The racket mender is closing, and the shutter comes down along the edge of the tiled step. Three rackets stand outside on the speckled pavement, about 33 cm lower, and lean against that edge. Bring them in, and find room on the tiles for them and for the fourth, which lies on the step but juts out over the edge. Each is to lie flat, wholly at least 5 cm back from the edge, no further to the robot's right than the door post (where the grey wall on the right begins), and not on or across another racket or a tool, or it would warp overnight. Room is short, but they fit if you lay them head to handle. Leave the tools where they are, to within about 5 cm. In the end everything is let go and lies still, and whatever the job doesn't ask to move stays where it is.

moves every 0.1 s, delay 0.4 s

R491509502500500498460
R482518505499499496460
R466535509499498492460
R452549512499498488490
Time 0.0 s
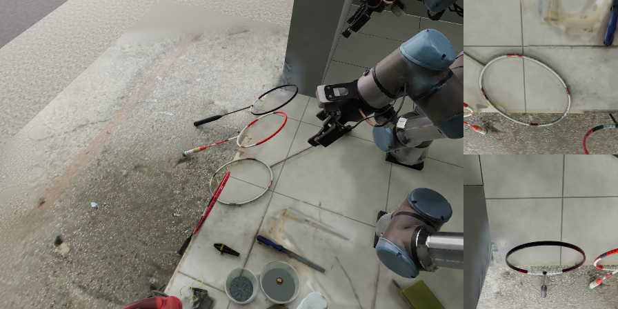C551 R598642505456587520457499410088 L548641385457587522459502409088

R438562515499498485469
R428572516500498482483
R422578516500498481500
R418580516501498480500
R417582516501498480500
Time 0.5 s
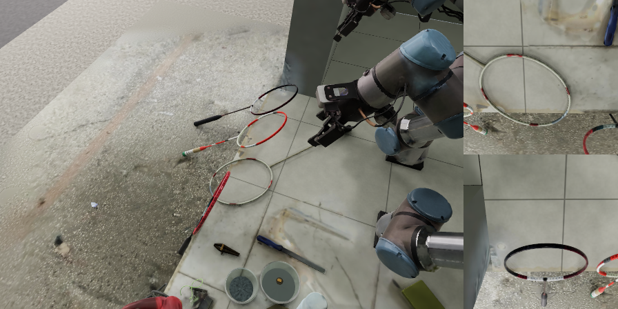C551 R590651508462591518459501409048 L548641385457587522459502409088

R417583517501498480500
R417584519501498481500
R418585520500498481500
R419586523499498482500
R420586525499498483500
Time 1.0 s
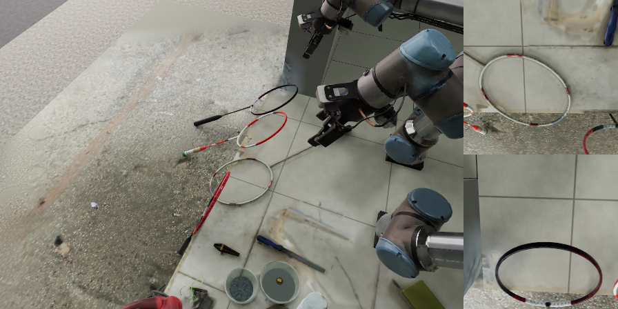C551 R566674513481597517461509408045 L548641385457587522459502409088

R422587528498498483500
R424587530497498483500
R425588532496498484500
R426589533496498484500
R431585531496498486500
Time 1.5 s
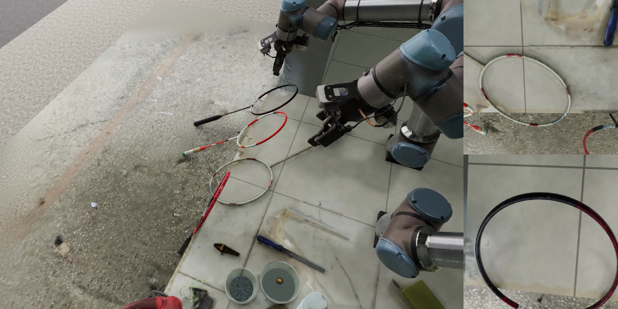C551 R542699521499599516465515407045 L548641385457587522459502409088

R435581529496498487500
R447568524497498489500
R456557520498498491500
R471539513498499494500
R482525508499499496500
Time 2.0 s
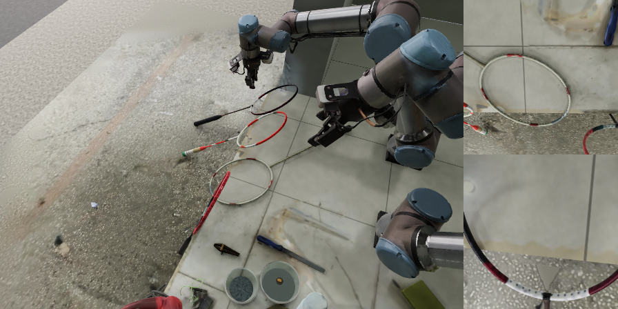C551 R520724531515598512470516406045 L548641385457587522459502409088

R490515504
R495508501
R498505500
R499503500
hold
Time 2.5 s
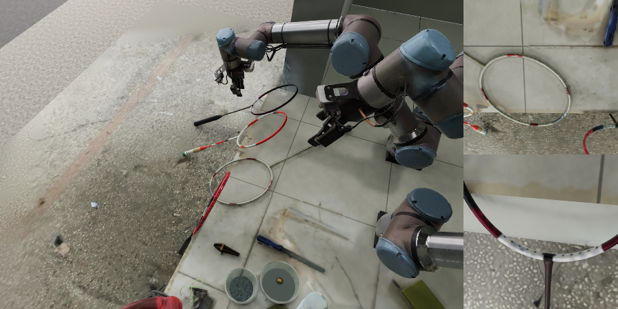C551 R510737536521597510472516405045 L548641385457587522459502409088

hold
hold
hold
hold
hold
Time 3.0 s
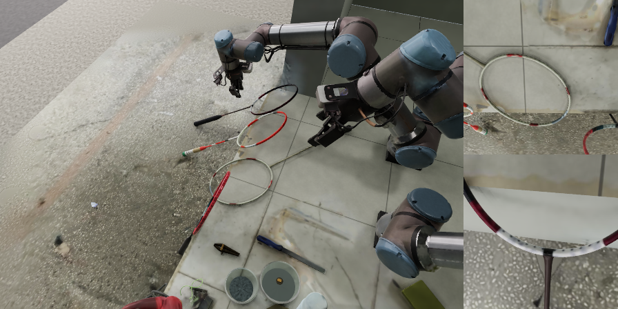C551 R509739536522597510473516405045 L548641385457587522459502409088

R502510501
R504521502
R507540504
R511556506
R513565508
R514570508
R513564508
R511557507
R509545506500500500460
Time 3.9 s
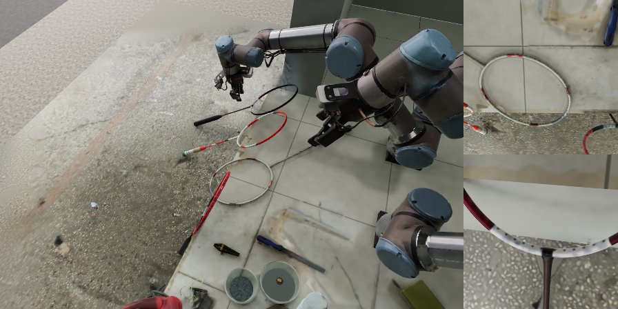C551 R510749537522597510473516405045 L548641385457587522459502409088

R507535504500500500460
R505522503500500500460
R504512502
R503506502500500500468
R502503501500500500482
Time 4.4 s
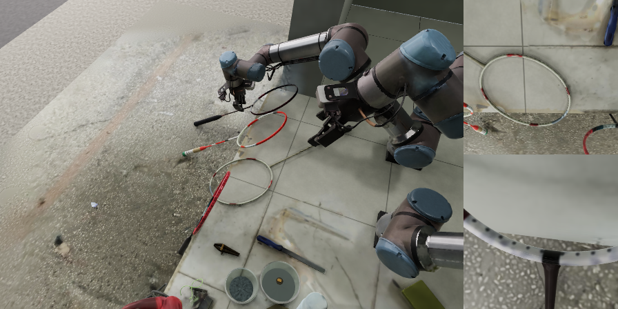C551 R514766539522597510473516405045 L548641385457587522459502409088

R502502501500500500492
R502502501500500500492
R502502501500501500492
R502501500
R502501500
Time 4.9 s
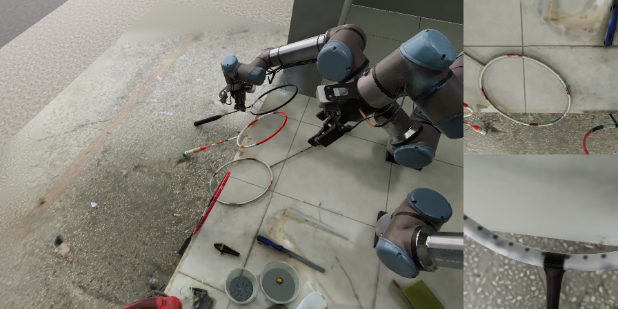C551 R514768539522597511473516405009 L548641385457587522459502409088

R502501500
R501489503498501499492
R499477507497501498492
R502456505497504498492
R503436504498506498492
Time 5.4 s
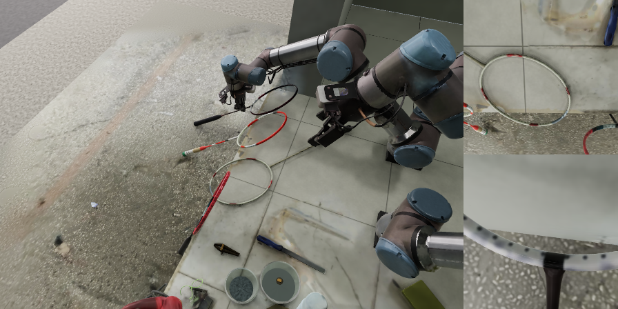C551 R514768539521597511473517405009 L548641385457587522459502409088

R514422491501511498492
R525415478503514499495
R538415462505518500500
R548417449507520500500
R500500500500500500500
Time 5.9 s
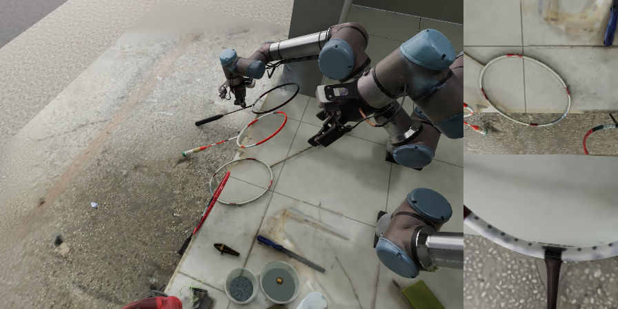C551 R515758540524597508470515406001 L548641385457587522459502409088

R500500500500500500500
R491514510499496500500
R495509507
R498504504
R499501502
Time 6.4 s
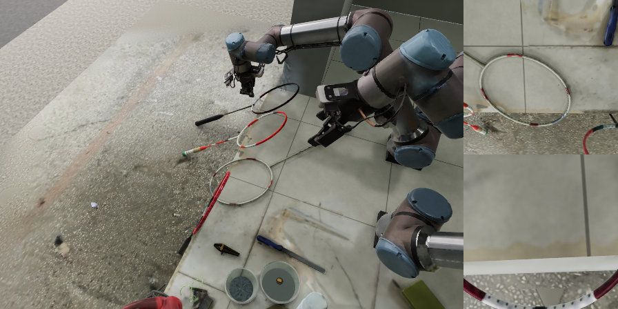C551 R522740532525596508459518411001 L548641385457587522459502409088

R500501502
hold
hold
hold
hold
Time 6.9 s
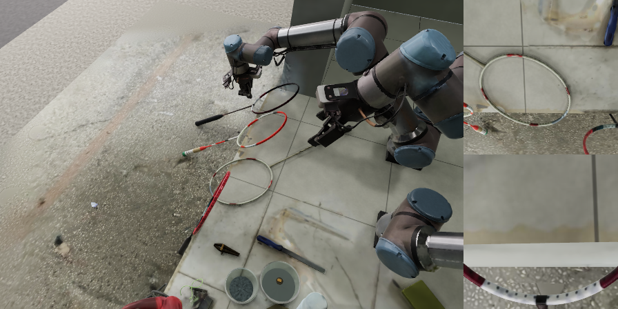C551 R521743534525596508461518410001 L548641385457587522459502409088

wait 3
R495510503499498500540
R490520507499495500540
R482535512499492501540
R477547517498489502540
R478556518498489502532
R481561518499489502518
R489558514499492501500
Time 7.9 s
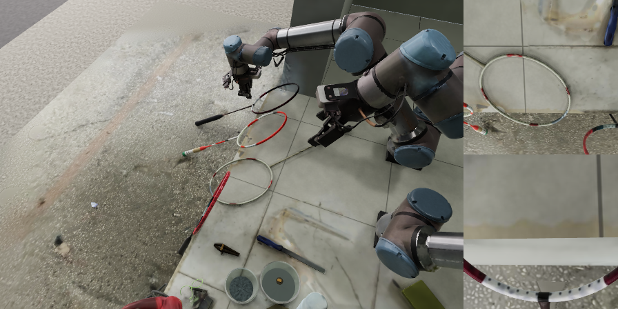C551 R519746535525596508463517409013 L548641385457587522459502409088

R495553511499494501500
R500543508500497500460
R502534506500498500460
R503522503500499500460
R503514501500500500460
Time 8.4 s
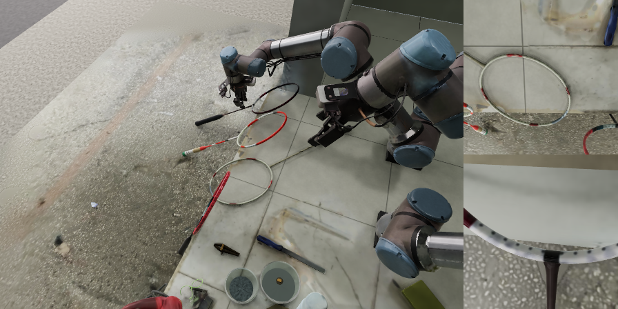C551 R514763540522597509472516405045 L548641385457587522459502409088

R501506500500500500468
R501501499500500500481
R500500499500500500492
R501500499500500500492
R501500499500500500492
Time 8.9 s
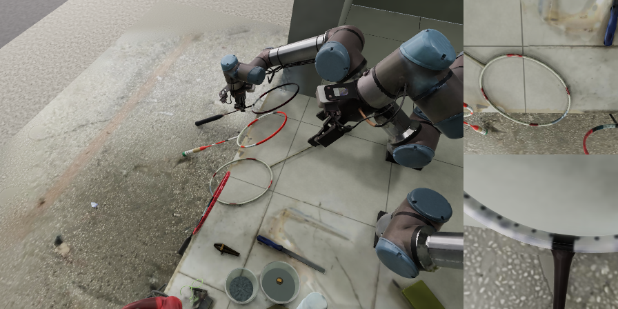C551 R514770542522597510473516405009 L548641385457587522459502409088

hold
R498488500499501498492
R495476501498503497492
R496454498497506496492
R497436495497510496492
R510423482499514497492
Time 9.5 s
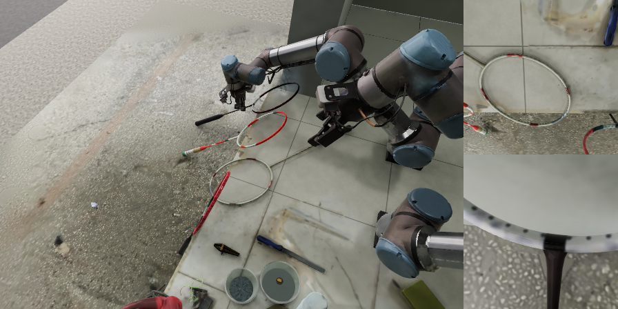C551 R514770542522597510473516405009 L548641385457587522459502409088

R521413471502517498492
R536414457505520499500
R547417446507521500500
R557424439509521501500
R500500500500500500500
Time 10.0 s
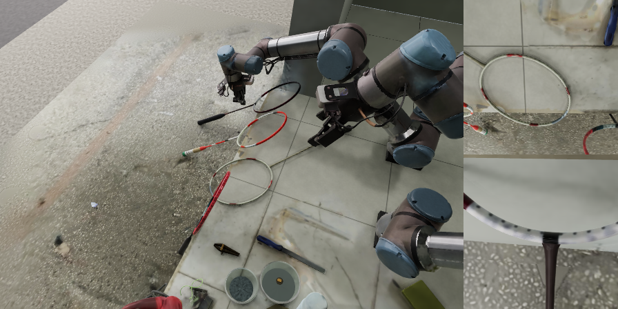C551 R515755540526596505465515408000 L548641385457587522459502409088

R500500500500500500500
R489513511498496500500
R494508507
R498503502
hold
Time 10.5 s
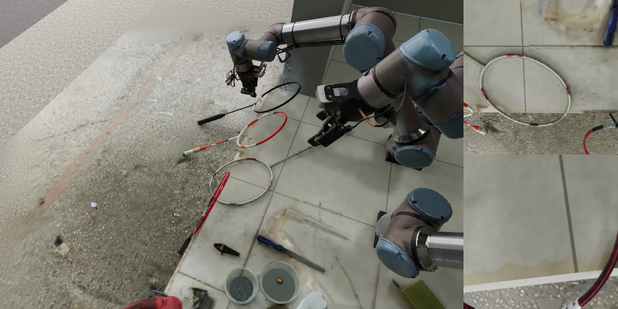C551 R524737529528596506452519414001 L548641385457587522459502409088

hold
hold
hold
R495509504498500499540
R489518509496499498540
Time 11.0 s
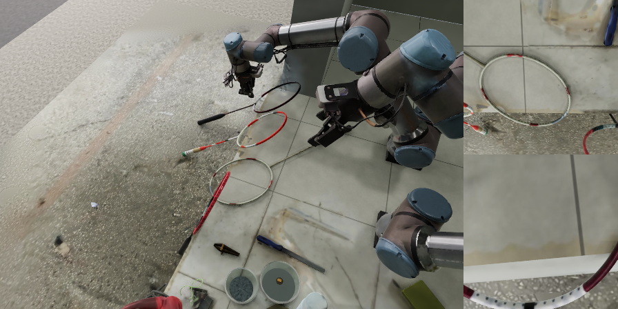C551 R522740531528596506454518413001 L548641385457587522459502409088

R481533517493497498540
R474545523491496497540
R469555528489495497532
R467561531487495497518
R473564529488495498500
R479565526489496499500
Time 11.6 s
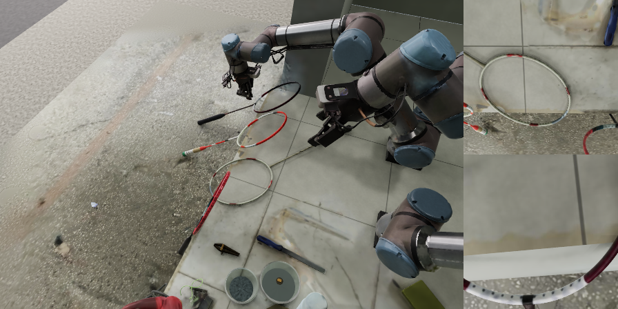C551 R519745534529596502455515412026 L548641385457587522459502409088

R490559517492497499500
R499553509495498500500
R504542504497499500460
R506533500498500500460
R506522499499500500460
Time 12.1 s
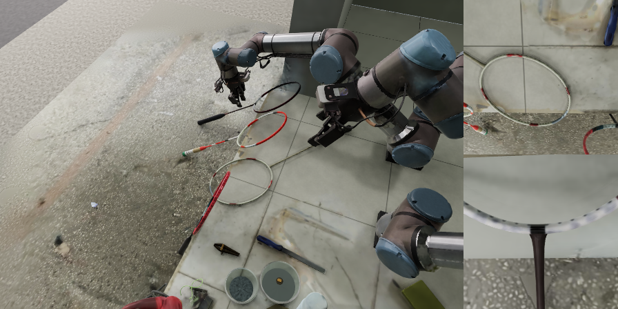C551 R511763542531595492460505409044 L548641385457587522459502409088

R504513499
R502506499500500500468
R501502500500500500482
R501501500500500500493
R501501500500500500493
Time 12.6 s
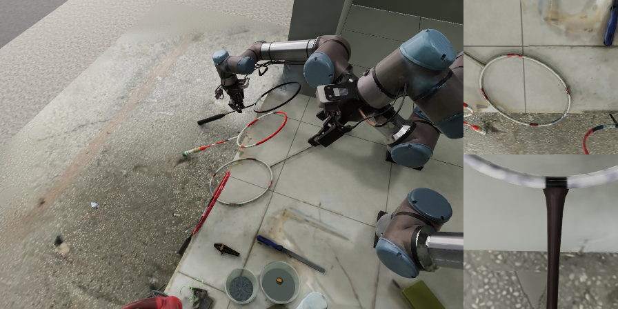C551 R512773543531594490460503408018 L548641385457587522459502409088

R501501500500500500493
hold
R501498500
R501496500
R500493500
R500491500
R500488500
R498486501
R498487501
R498489501
R498492501
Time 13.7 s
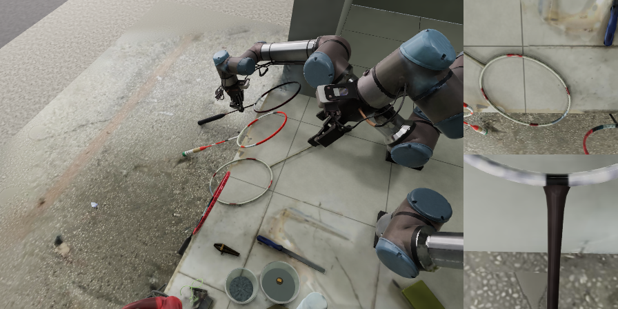C551 R513773543531594489460503408008 L548641385457587522459502409088

R498494501
R499495501
R499496501
R499496500
R499497500
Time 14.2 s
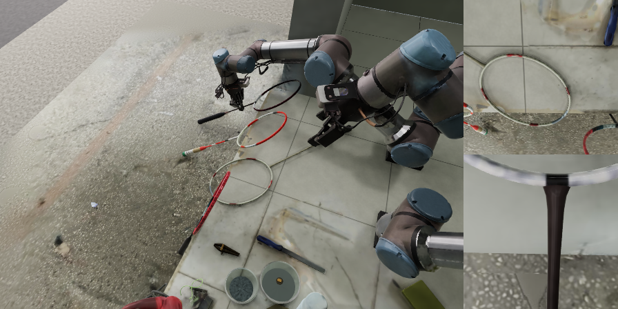C551 R512771543531594489460503408008 L548641385457587522459502409088

hold
hold
hold
hold
hold
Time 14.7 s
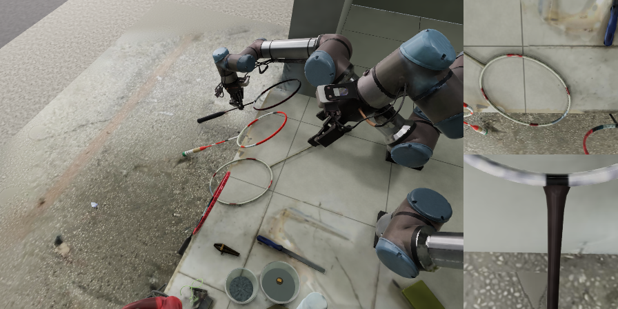C551 R512770544531595490460503408008 L548641385457587522459502409088

R501492498500500498493
R502483496500499497493
R506466491501500495493
R509451488503501494493
R518436478505504493493
R526425470506507493493
R538421459508511494493
R548420451510515495493
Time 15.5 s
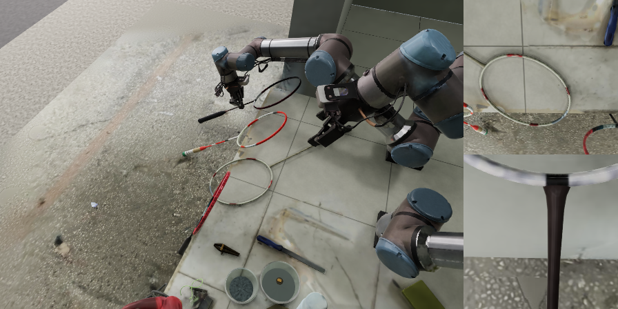C551 R513765542534594490461504408008 L548641385457587522459502409088

R556423444511518498493
R562428440513520499493
R567433437514521501493
R570437435514522503493
R572442432515523504493
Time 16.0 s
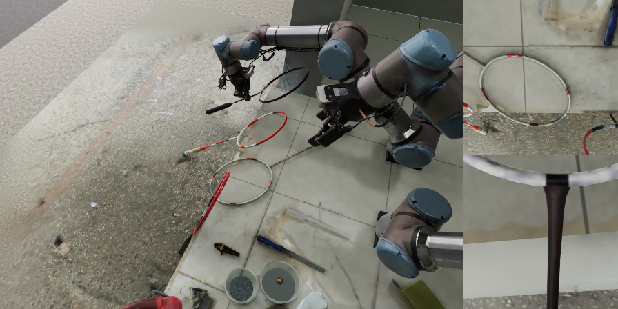C551 R523742531539592494452514413008 L548641385457587522459502409088

R573446430515524505493
R572453425516525506493
R571459421516525507493
R568469415516526507493
R566477411516526508493
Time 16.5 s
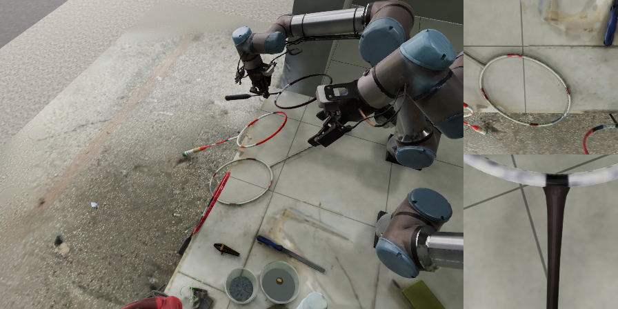C551 R542722511536593499433525430008 L548641385457587522459502409088

R564488407516528508493
R562497406516529509493
R562507406517531509493
R562515407517533509493
R563521411517534508493
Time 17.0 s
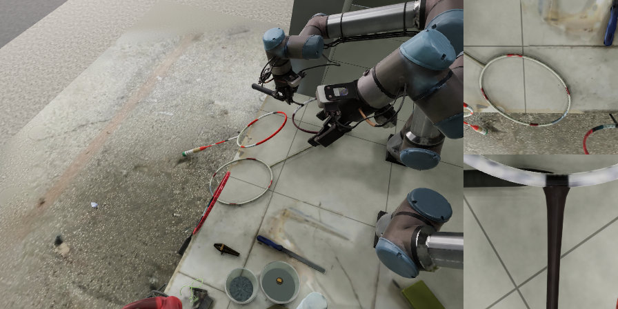C551 R562711486530595506416529455008 L548641385457587522459502409088

R564526414517535508493
R565530418517536508493
R567533421517536508493
R568539424516535509493
R569545426515534509493
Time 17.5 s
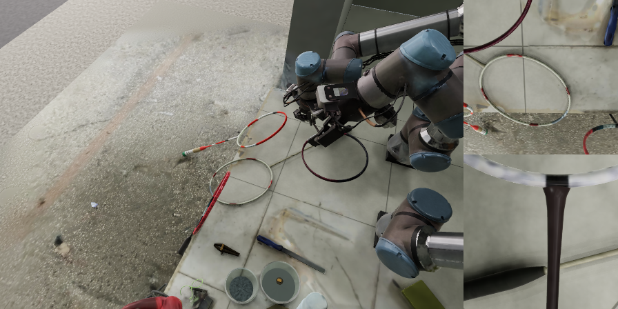C551 R581715457525596514404527491008 L548641385457587522459502409088

R569551430514531509493
R568555433513528509493
R562554442511523508493
R556552449509518507493
R546544460507513505493
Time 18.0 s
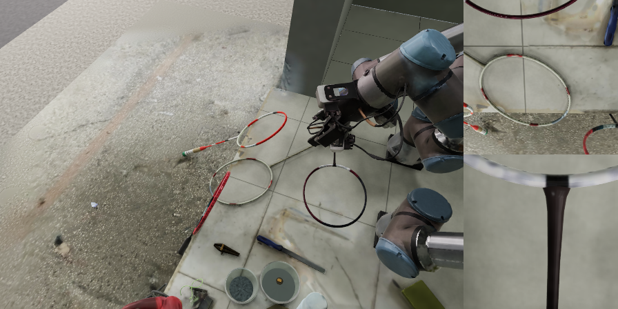C551 R600726433523595522406516530008 L548641385457587522459502409088

R538537468506509504493
R529529477505506502493
R522522483504504501493
R515515489502503501493
R509509494
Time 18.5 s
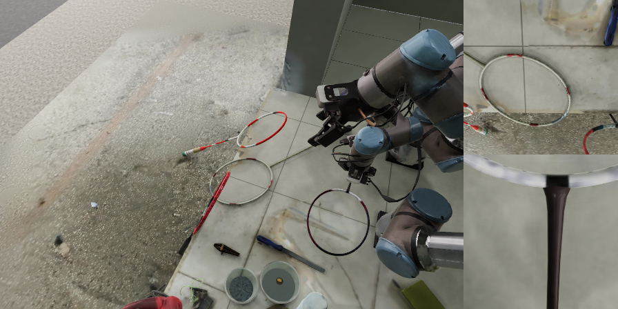C551 R617741417521594527414505550008 L548641385457587522459502409088

R505505497501501500519
R503503499500500500519
R501502499500500500519
R501502500500500500519
R500501500500500499510
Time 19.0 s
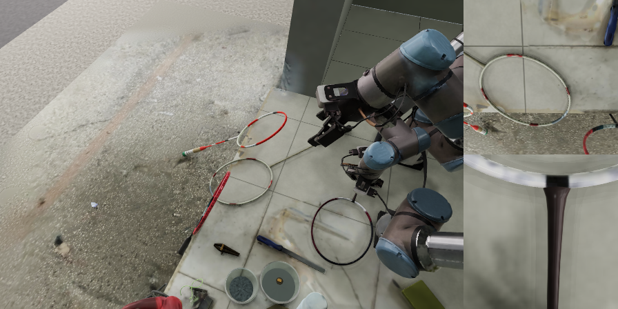C551 R622746413521594529415502553008 L548641385457587522459502409088

hold
hold
hold
hold
hold
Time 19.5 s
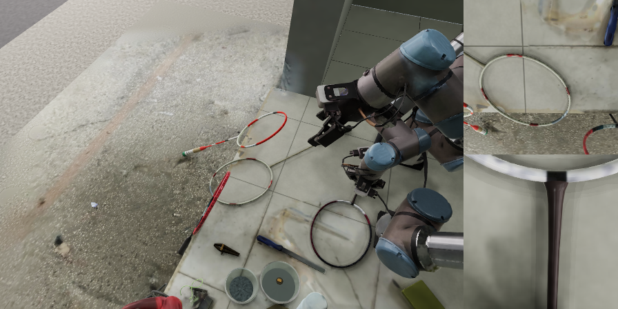C551 R622747412521593529415502553027 L548641385457587522459502409088

hold
hold
hold
hold
hold
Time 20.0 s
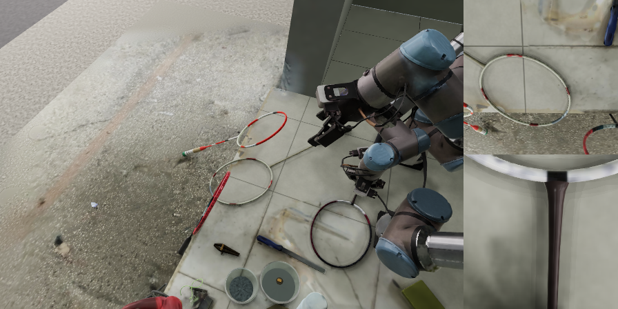C551 R622746412521593529415503553027 L548641385457587522459502409088

hold
R498488499
R496476498500501501500
R485468505497504503518
R475464512495507505518
R457466528491512509518
R442469541488517512518
R428473554486520516507
R418475563484523519500
R412476569483524521500
R409477573482525522500
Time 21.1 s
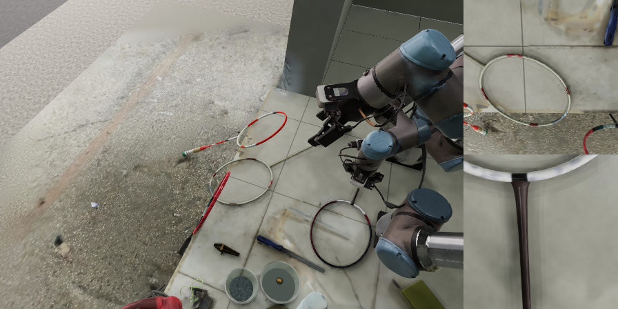C551 R615737416519596523419502559044 L548641385457587522459502409088

R413478572483524522500
R417479571484523521500
R431482561486519517500
R443485551488516515500
R462490535492511510500
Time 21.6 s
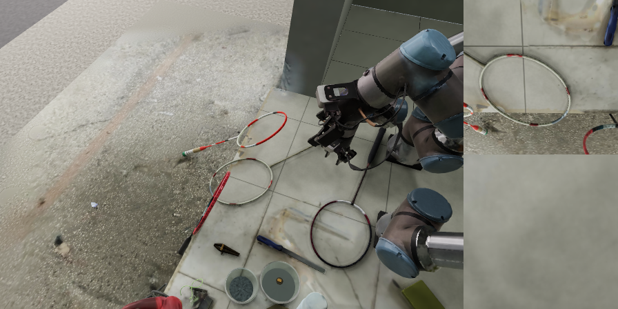C551 R590730435501600503436499577044 L548641385457587522459502409088

R476494522495507506500
R487497512498504503500
R494499506
R497499503
R498500501
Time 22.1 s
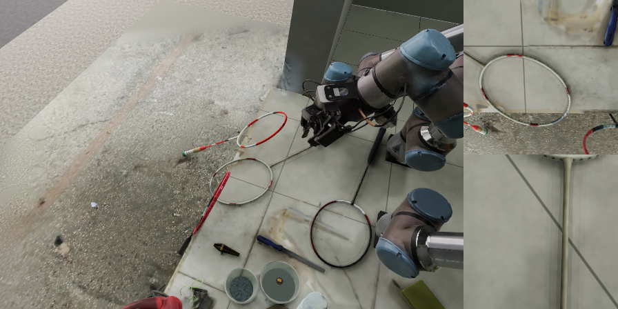C551 R572725451485598491451500587044 L548641385457587522459502409088

hold
hold
hold
hold
hold
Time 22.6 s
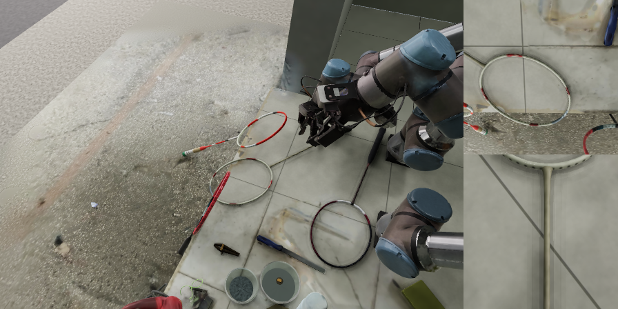C551 R570725453484598491452500588044 L548641385457587522459502409088

R499512499
R497524498
R495541496
R493555494499499500500
R493557494499500500486
R493555494499500500486
R495545495499500500472
R496536496500500500472
R498524497500500500466
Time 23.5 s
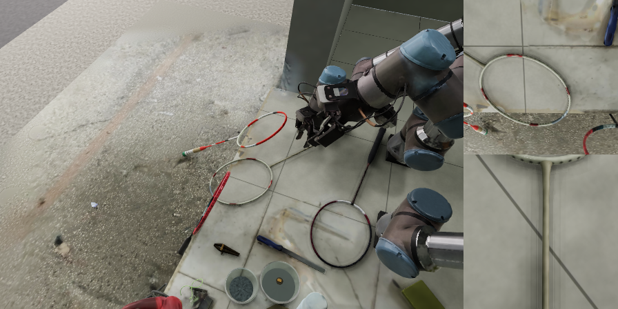C551 R568735452483598491452500588044 L548641385457587522459502409088

R499515498500500500470
R500509499500500500481
R501505499500500500484
R501503499500500500493
R503502499500500500493
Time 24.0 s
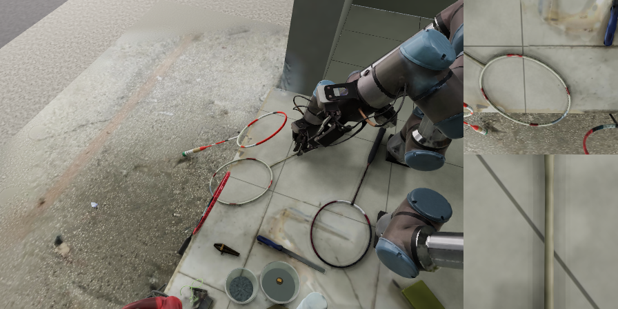C551 R567746451483598491452500588016 L548641385457587522459502409088

R500500500500500500493
hold
R500499500
R500498500
R501497500
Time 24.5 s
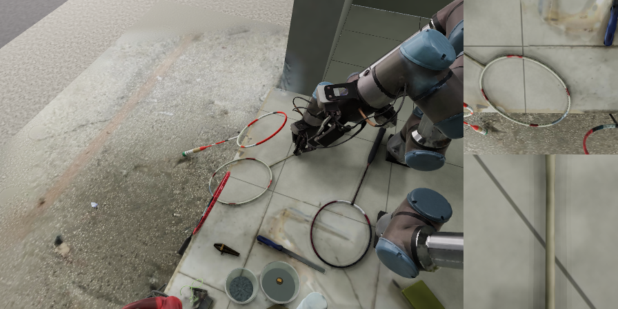C551 R566747451482598491452500588007 L548641385457587522459502409088

R501497500
R499489498499497501493
R498481497498495503493
R503475499499488502493
R510471503499483501493
R516475508501477499493
R520480511502473498493
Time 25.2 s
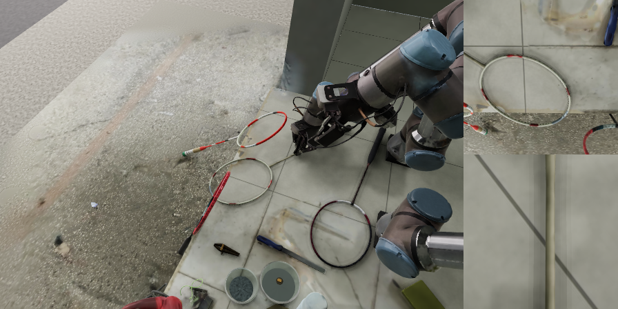C551 R566746450482598490451500587007 L548641385457587522459502409088

R520495511502471498493
R518508510501471499493
R513516504500474499493
R509520498500478500493
R505519493500483500493
